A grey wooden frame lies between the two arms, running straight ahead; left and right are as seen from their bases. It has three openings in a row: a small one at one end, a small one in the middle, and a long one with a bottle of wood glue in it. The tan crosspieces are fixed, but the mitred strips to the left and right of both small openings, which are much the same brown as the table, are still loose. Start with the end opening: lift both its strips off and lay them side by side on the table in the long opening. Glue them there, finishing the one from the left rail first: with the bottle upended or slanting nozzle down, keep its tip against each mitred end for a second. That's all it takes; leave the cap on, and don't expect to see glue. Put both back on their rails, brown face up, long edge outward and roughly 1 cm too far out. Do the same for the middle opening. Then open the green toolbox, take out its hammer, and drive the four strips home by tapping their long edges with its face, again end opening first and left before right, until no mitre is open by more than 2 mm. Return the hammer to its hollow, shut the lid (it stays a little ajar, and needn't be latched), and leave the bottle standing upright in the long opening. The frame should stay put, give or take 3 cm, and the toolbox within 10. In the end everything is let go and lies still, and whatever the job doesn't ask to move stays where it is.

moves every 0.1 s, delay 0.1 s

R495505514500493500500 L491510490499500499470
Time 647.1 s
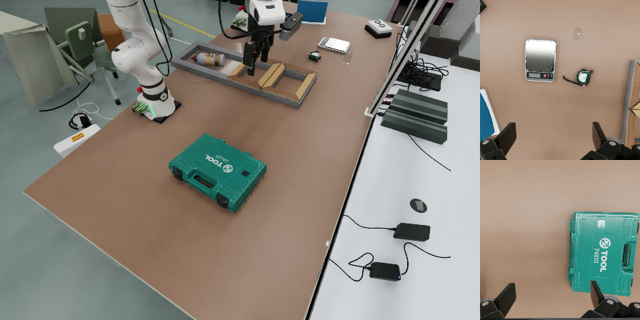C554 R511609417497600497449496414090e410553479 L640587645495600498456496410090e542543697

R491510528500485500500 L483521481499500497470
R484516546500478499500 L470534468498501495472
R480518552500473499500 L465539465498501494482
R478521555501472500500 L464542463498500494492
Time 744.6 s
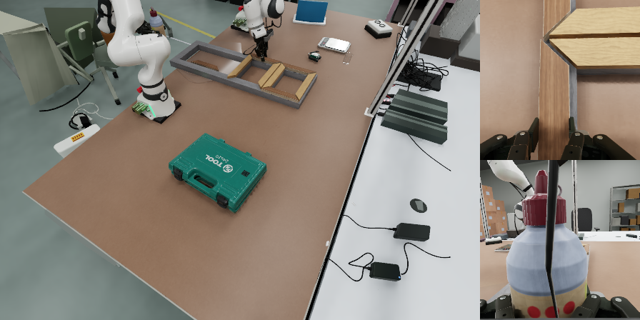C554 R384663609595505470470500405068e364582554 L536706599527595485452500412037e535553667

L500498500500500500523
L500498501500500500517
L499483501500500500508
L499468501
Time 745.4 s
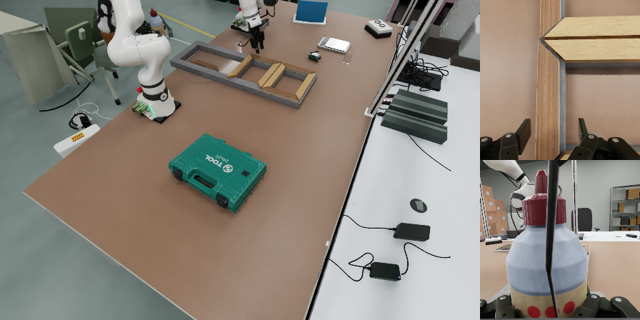C554 R384663609595505470470500405068e364582554 L523690599527595484451499413061e526547677

L438506506
L439505503
L440502503
L439502504
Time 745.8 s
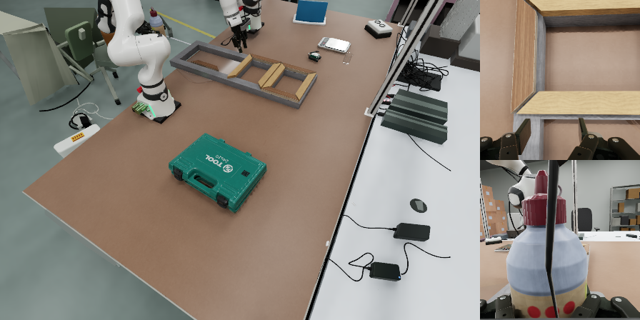C554 R384663609595505470470500405068e364582554 L496692601526595485451499413061e520548674

L439503504
L439503503
L439502502500501499500
L439502503
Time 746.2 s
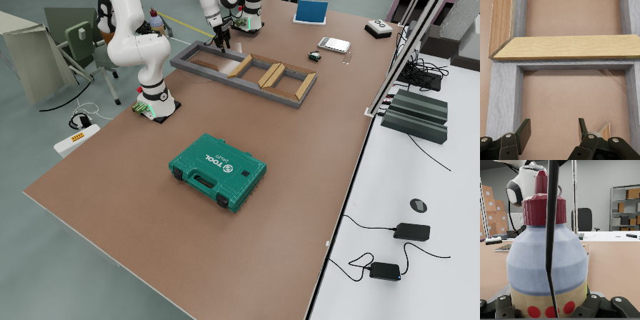C554 R384663609595505470470500405068e364582554 L470693603526595485451500413061e514553667

L438502503
L439503503
L444511500
L449519499
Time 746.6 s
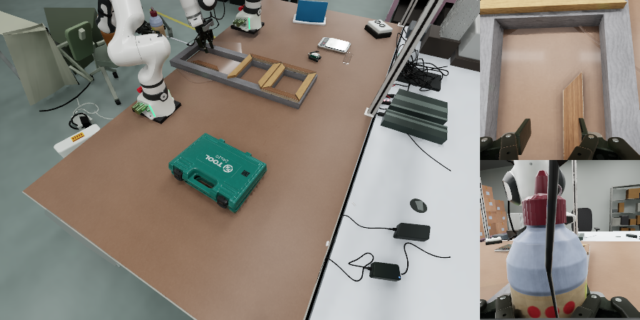C554 R384663609595505470470500405068e364582554 L444695605527595484451500413061e506561658

L474528496
L496530493
L507516494
L501504498
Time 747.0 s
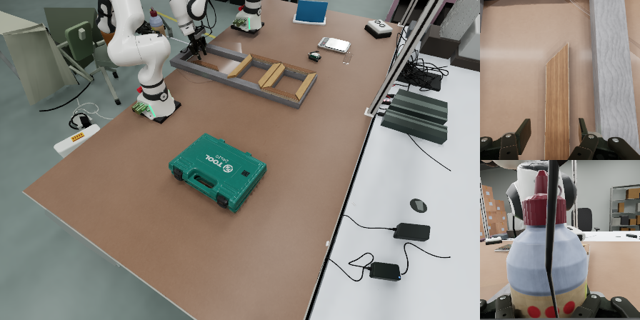C554 R384663609595505470470500405068e364582554 L438706603527595485451500413061e500569651

L498496501
L500497502
L502499500
hold
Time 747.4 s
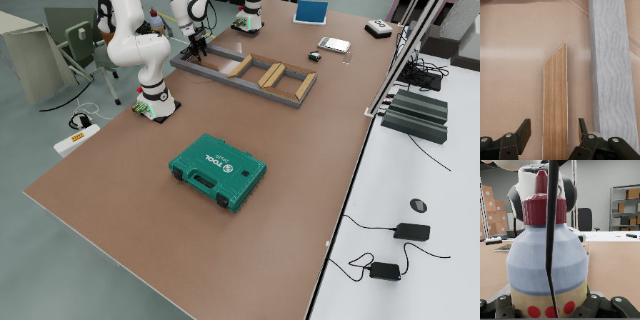C554 R384663609595505470470500405068e364582554 L438705603527595485451500413061e501570651

hold
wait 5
L505510498
L510520496
L508524495
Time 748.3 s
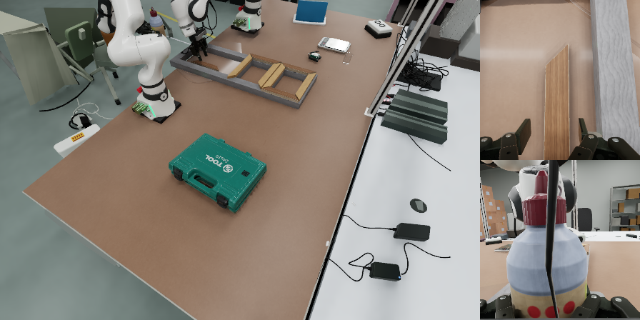C554 R384663609595505470470500405068e364582554 L440708603528595485451501413061e501571650

L503520496
L500515496
L500515497
L500512498500500501460
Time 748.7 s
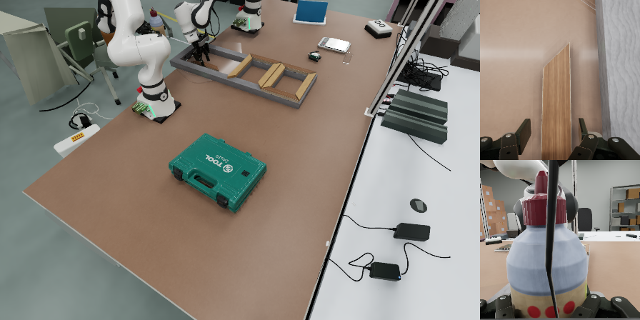C554 R384663609595505470470500405068e364582554 L442715602527595485451501413061e501574647

L499505498500500501460
L499500497499500500460
L499500499499500500460
L499501500500500500461
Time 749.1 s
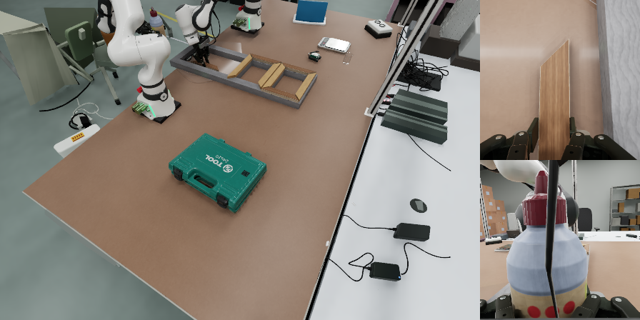C554 R384663609595505470470500405068e364582554 L442716602527595485451500413037e501576647

L500501499500500500463
L500501499500500500463
L500501499500500500463
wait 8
L500485500
L500470500
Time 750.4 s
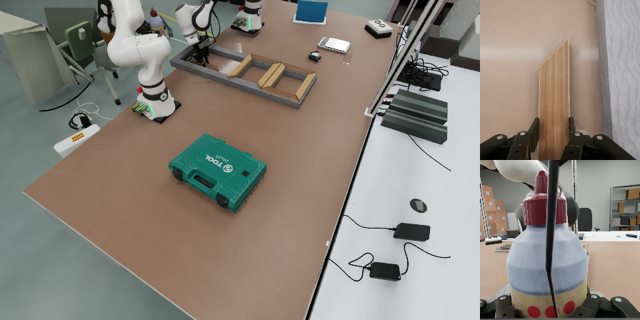C554 R384663609595505470470500405068e364582554 L441716601526595485451500413037e501573648

L502446500
L504436501
Re493497495 L519449487
Re492497494 L534467472
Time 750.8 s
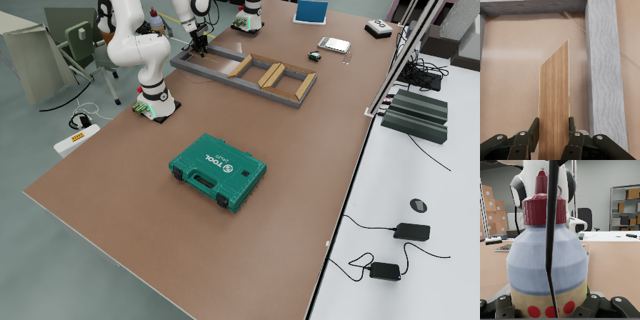C554 R384663609595505469469500405068e364582554 L443693599527595484451499413037e506565654

R515502504 L545489460
R532504508 L544497458
R557509515 L541499459
R566511517 L541499457
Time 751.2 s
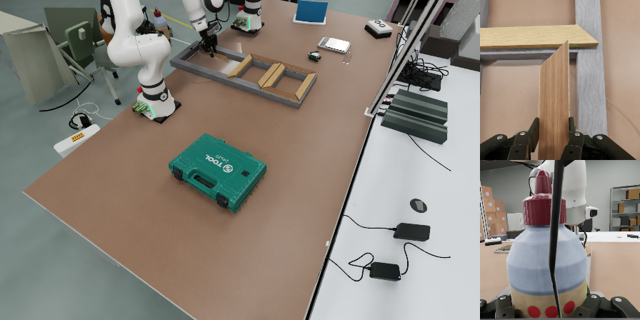C554 R396665611595505469469500405068e367581554 L462690581527595485451500413037e513564654

R565510517499499499490 L543498456
R563509517 L543498456
R564509518 L542498456
R565510518e515504506 L542498456
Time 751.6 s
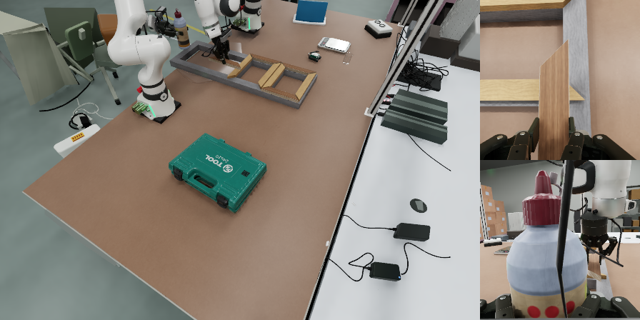C554 R423669618595504469469500405068e376581557 L481690562526595485451500413037e519568649

R563516517500499499490e514510510 L543498456500499500490
R558523517 L543498456
R536536511 L536509462
R519544508 L530521468
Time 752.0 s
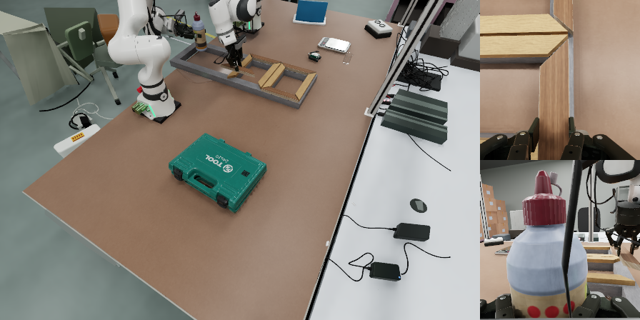C554 R447679623595504469469500405068e383586561 L500691544527595485452500412037e524577643

R501535504 L513529484
R499522504 L503528494
R502505503 L497520503
R503499502 L500515503
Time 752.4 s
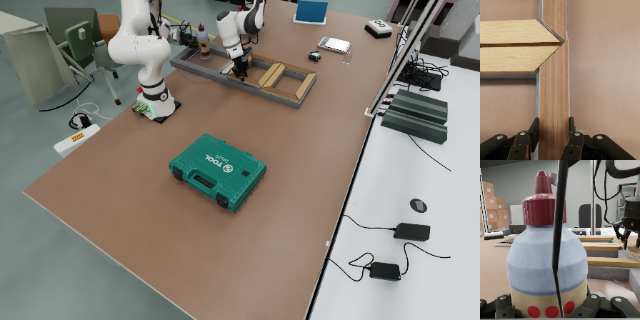C554 R447690624595503470470500405068e384594566 L503704541527595486452501412037e525585638

R501499501 L502509501
L500505500
Re492501500
Re493501500
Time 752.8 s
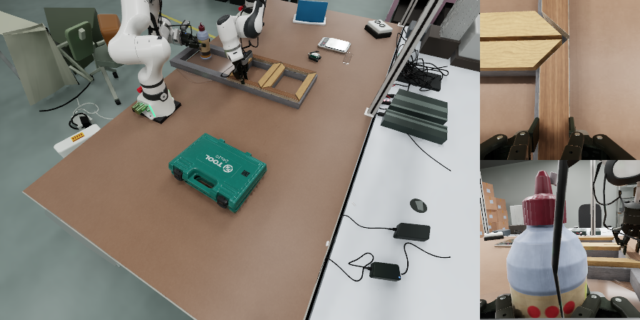C554 R447690624595503470470500405068e383594566 L504707541527595486452500413037e525587637

hold
hold
R502500500
hold
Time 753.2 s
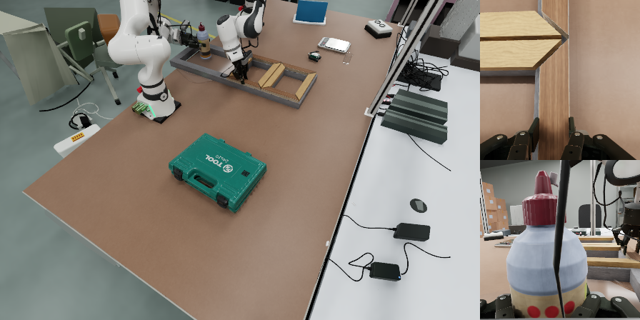C554 R447690624595503470470500405068e382594566 L504707541527595485452500412037e525587637

hold
hold
hold
hold
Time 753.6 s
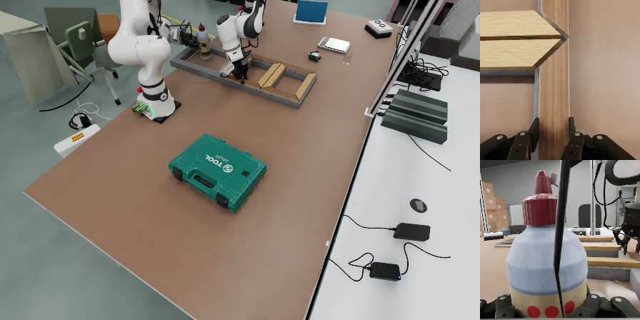C554 R447690624595503470470500405068e382594566 L503707541527595485452500412037e525587637

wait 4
R500503500
R500506500
R500505499
R500505500
R500505500
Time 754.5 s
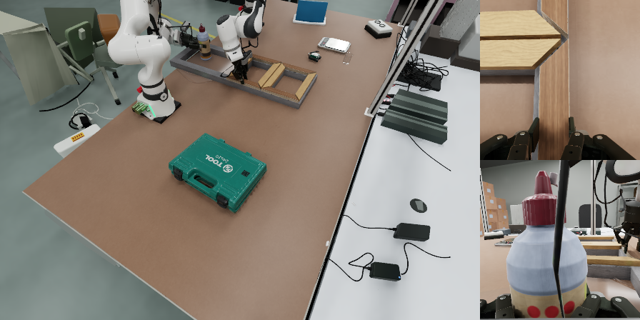C554 R447692624595503470470500405068e382596567 L503707541527595485452500412037e525587637

R500504500
R500505499
R500507499e493505502
R500507499e492505501
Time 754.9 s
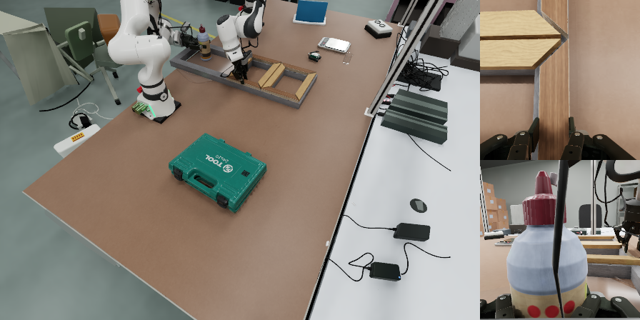C554 R447693624595502470470500405068e381597567 L503707541527595485452500412037e525587637

R499510499
R500513499
R500500500500500500490
hold
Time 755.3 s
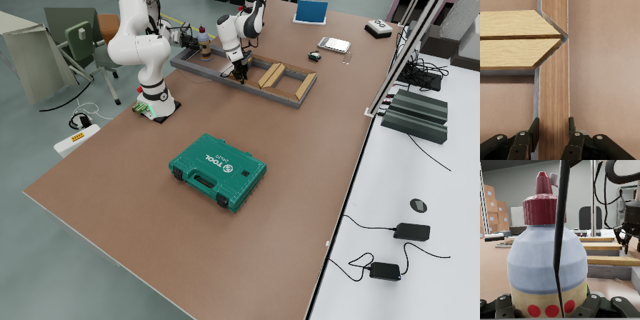C554 R447693624595501470470500405068e379597567 L503707541527595485452500412037e525587637

hold
hold
R500500500500500500523 L501500500500500500524
R500500500500500500523 L501499500500500500524
R500499500500500500523 L500499500500500500524
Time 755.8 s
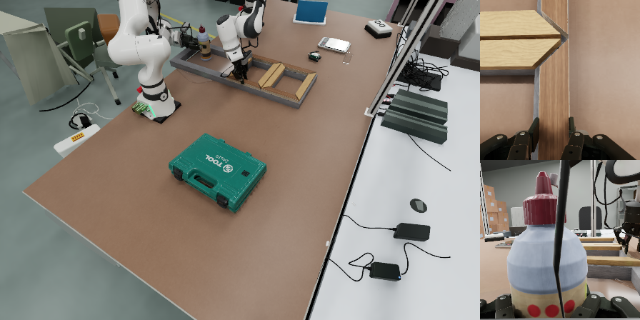C554 R447692624595501470470500405074e379597567 L504707541527595486452500412043e525586637

R500500499500500501516 L500497499500500500517
R485499503500500500506 L501480499500500499508
R470498508 L502464500
R454485511501501503500 L514449511501500501530
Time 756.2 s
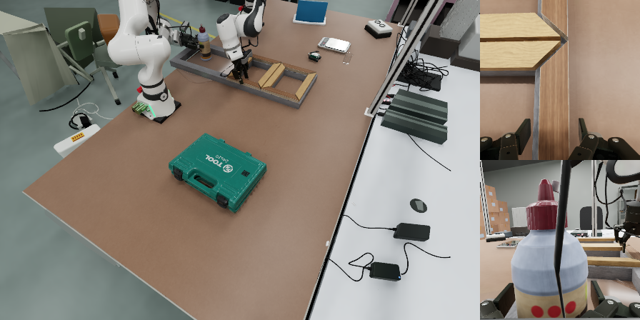C554 R442691626596501471471501404090e378595566 L504700540527595485452500412060e527582640

R451475511501501506500 L527447521503500504530
R474453503503501514500e500451472 L544458531504500506528
R496440494505501519500e515432457 L549467534504501507519
R509435487506501522500 L548474538503501507510
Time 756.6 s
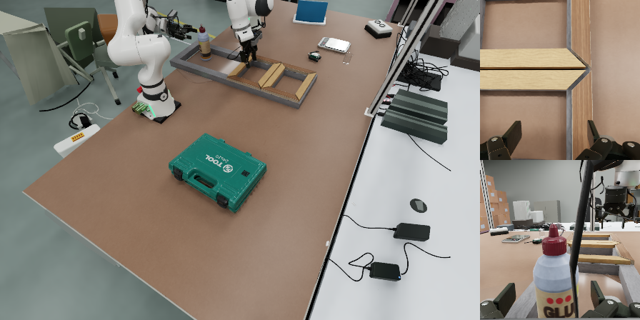C554 R429673629594518471470500405090e376583556 L519682551521597490452501412089e533567652

R507437488506500521500 L548471537503501507500
R510446484506500521460 L549469537503501507500
R520449479506500523460 L547470537504500508500
R540466469506500522460 L546473539502500508500
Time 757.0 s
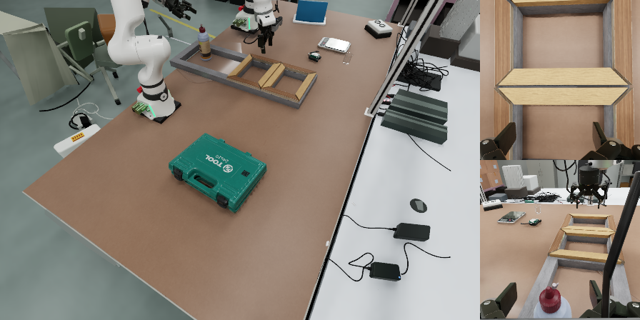C554 R434646623583549474470500405077e385560532 L540670566511599494452500412090e538554668

R550483464506500519468 L546474540500501508500
R553506462505500515478 L543477545496501508500
R553510464504499513488 L542479547494501509500
R553510464504499513500 L540483551491501510500
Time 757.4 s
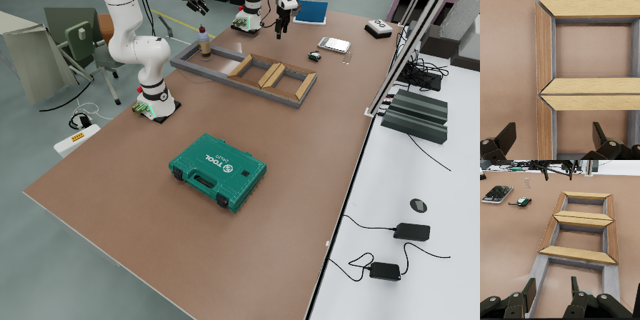C554 R457642607570568478470500405045e393551509 L560661584500600491452492413090e533545684

R554510464504500513500 L537485551490501510500
R554509464504500512500 L534489553486501510500
R553509464504500512500 L532491554484501511500
R550509461504500512500 L530494557481501511500
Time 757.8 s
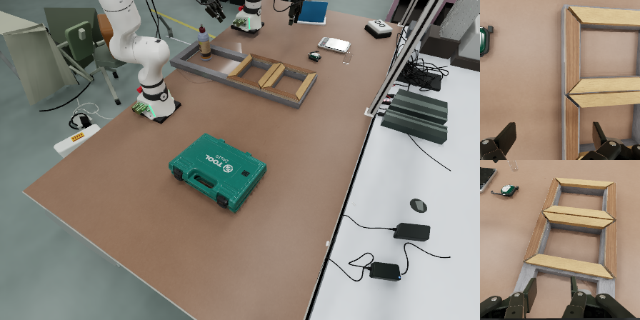C554 R480646591556581482470500405045e396549498 L576656606485595473455470416090e519540699

R549508458504500512500 L528496557480502511500
R545508455504500512500e501500492 L526497556479501511500
R543508453504501511500e501500495 L526497557479501512500
R539507449504502510500 L527496557479501511500
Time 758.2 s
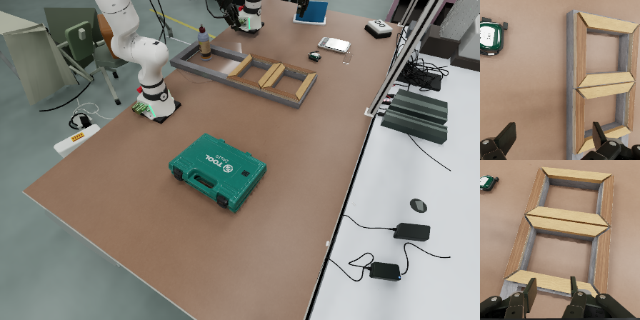C554 R500648571542590486469500405045e399550492 L588655631471581448462441429090e517539708

R534508448504502510500 L528496556479501511500
R530507445504502510500 L523497543483501508500
R528506442504502509500 L519498531487501506500
R522505440504503508500 L509497511494501503500
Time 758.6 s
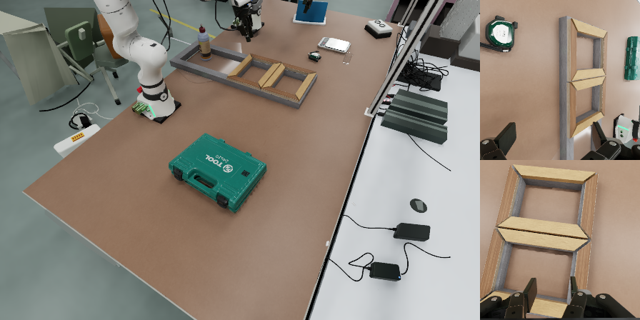C554 R513652547529595489466500406045e400550489 L597655651462562431471421446090e524539711

R519505438504503507500 L504497502
R515504436503503507500 L500497496
R513504436503503507500 L500498498
R513504437503503506500 L501498499
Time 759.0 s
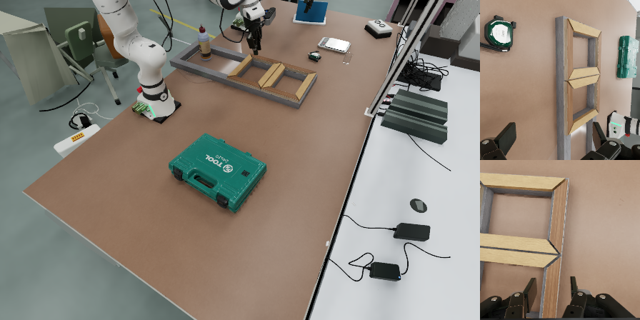C554 R520654516518598493461501408045e401550485 L598655652461560431472420447090e527539710

R514504436503504506500e507500506 L501498499
R511505435503504505500e509500509
R509505436504503505500
R503505436505503503500
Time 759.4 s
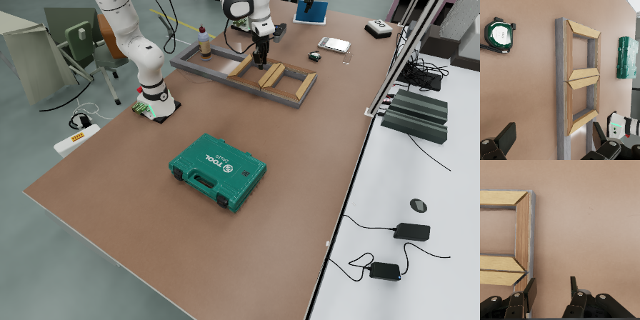C554 R524656491511599497456502410045e403551484 L598654652461560430471420447090e527539711

R500505435506504502500
R494505435507504500500
R490506436508503499500
R484506438509503496500
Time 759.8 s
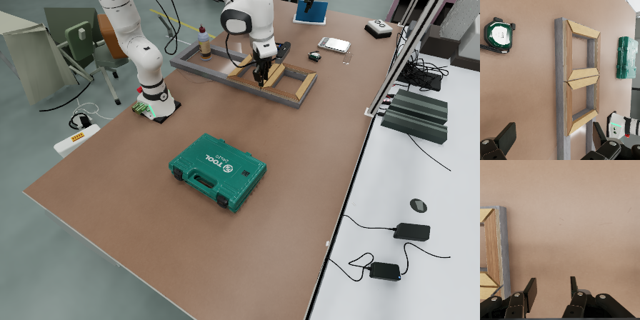C554 R521658463511599506451511413045e404551482 L598654651461560430471420447090e527539711

R480506438510503495500
R474506441511503493500
R471505443511503492500
R466505447512503490500
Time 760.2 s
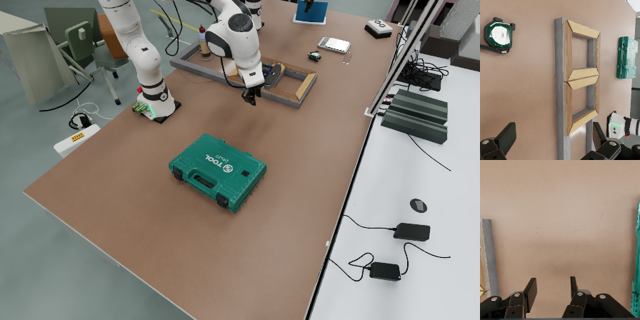C554 R510660437521596520449528419045e402551477 L598654651461560430471420447090e527539711

R464505448512503489500e505501499
R461505449513503489500e525502510
R461506448513503489500
R465505449512503489500
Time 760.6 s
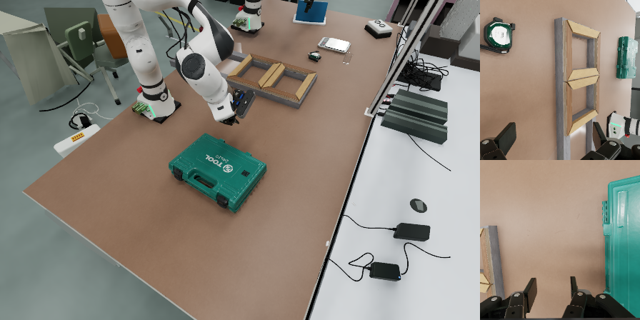C554 R492663416537586536452551429045e407554474 L598654651461560430471420447090e527539711

R464504447512503488500
R461505447513502488500
R461503446513503488500
R462504447513503489500
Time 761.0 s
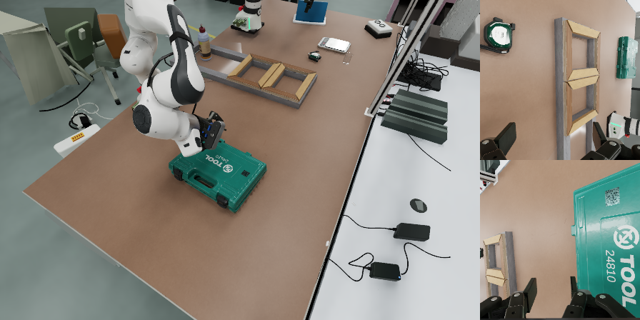C554 R474664394553571548459570442045e425565464 L598654651461560430471420447090e527539711

R464506447512502489500
R463506446513502488500
R461506445513502488500
R464515447512502489500
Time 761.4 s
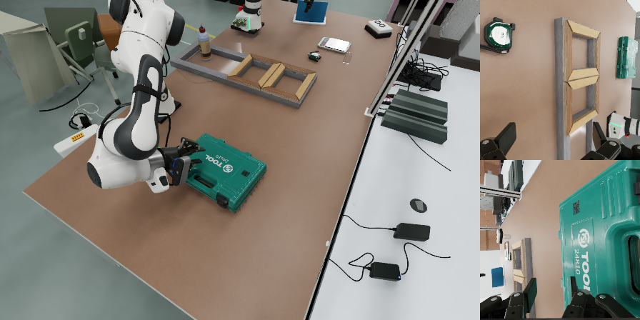C554 R457667372566551556470585457045e423585437 L598654651461560430471420447090e527539711

R467525449511502490500e454567439
R482544462509501494500e460567454
R490555471506500496500
R501549485
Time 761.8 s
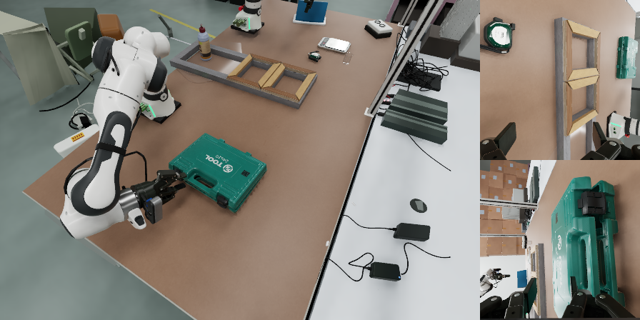C554 R446683356572537559478593469045e410608418 L598654651461560430471420447090e527539711

R505536492
R502513495
R500502497
hold
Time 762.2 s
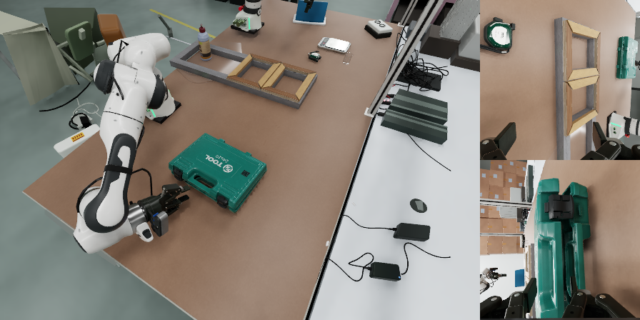C554 R448692354571537560478592469045e407619414 L598654651461560430471420447090e527539711

hold
hold
hold
hold
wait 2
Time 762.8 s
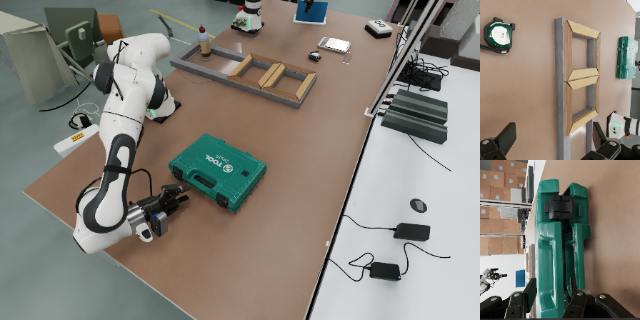C554 R448692354572536560479593469045e408618415 L598654651461560430471420447090e527539711

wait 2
R512505509
R523510519
R529514524
R526513523
R514500515497500501500
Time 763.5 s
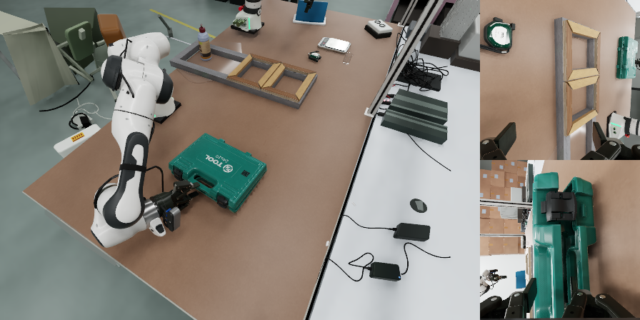C554 R458697362571536560479593470045e415613418 L598654651461560430471420447090e527539711

R509492511495501502500
R507473510491500506491
R508461513488500508491
R514443522483499511485
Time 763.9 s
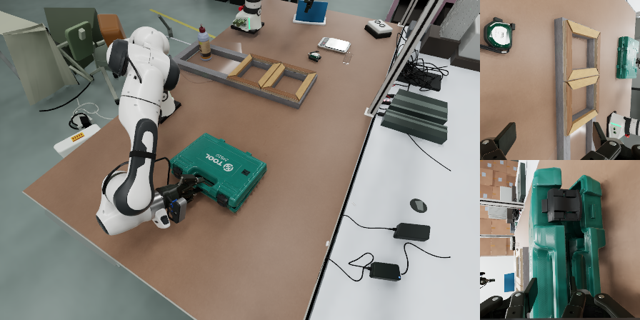C554 R460689365568548555472587459036e422598428 L598654651461560430471420447090e527539711

R519439529479499514492e514411574
R524443537478499516493e500411587
R527446543479499516500
R527458545480500515500
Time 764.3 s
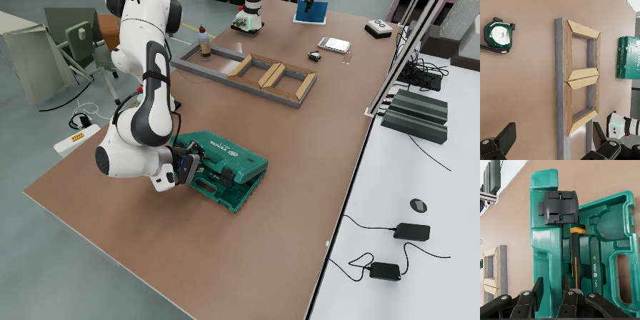C554 R469664376554576537456562435028e422568454 L598654651461560430471420447090e527539711

R518478532488500509500
R518480533489499508500
R506490519492499507500
R519483533489499508500
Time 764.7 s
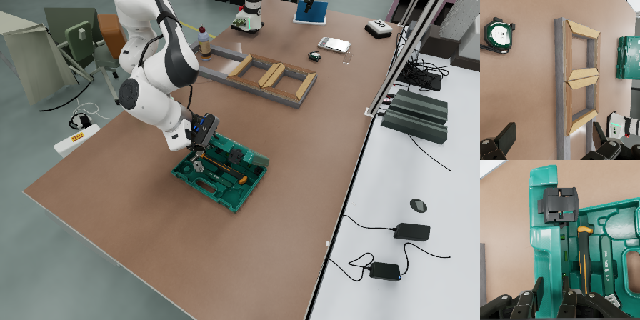C554 R477655387542588521449542425028e405554472 L598654651461560430471420447090e527539711

R512490525492500506500
R522485536486500510500
R530486548482500513500
R539487559477499516500
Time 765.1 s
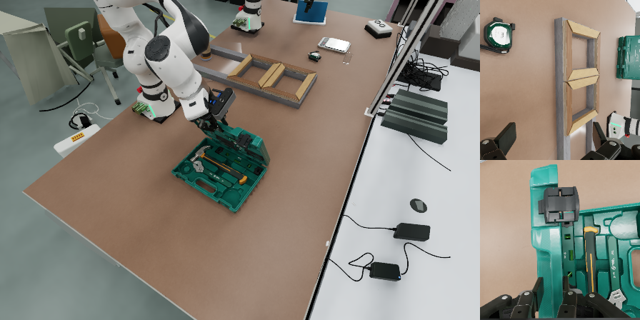C554 R486648401529596504445520419028e387551476 L598654651461560430471420447090e527539711

R538498559480500515500
R533506552483500515500
R533512551484500513500
R534516552484501513500
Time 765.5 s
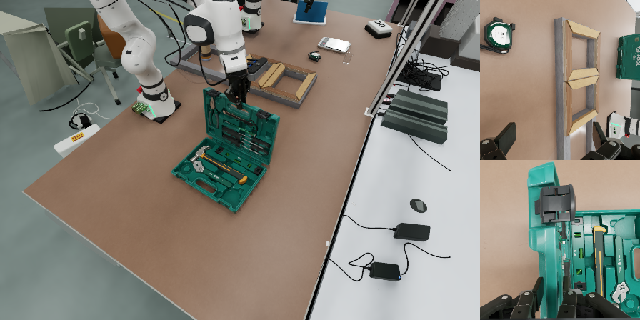C554 R502649426509597479445488418028e391550482 L598654651461560430471420447090e527539711

R532526547484501513500
R531531544485501514500
R529539540485501513504
R527543536484501513500
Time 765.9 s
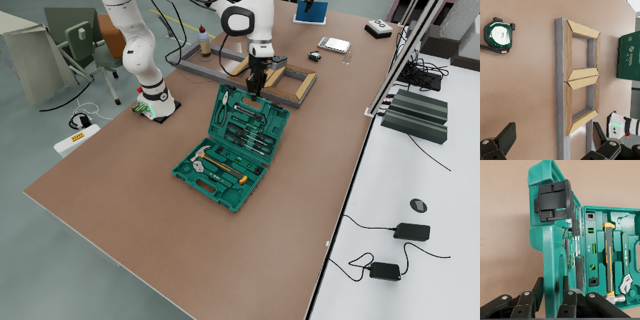C554 R515662447491591459448460424028e413554488 L598654651461560430471420447090e527539711

R523549530485500512515
R521553526487501511511
R516556518489502510516
R514557515489501510507
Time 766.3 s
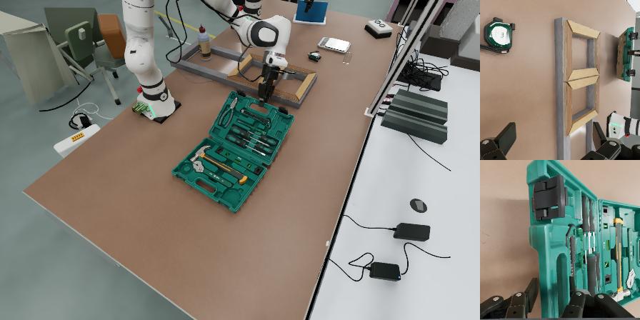C554 R524686459476579444455439434043e438566496 L598654651461560430471420447090e527539711

R509548507491501508509
R506540504492501507500e533536507
R503523499495501505506e519523501
R502515497496500503500
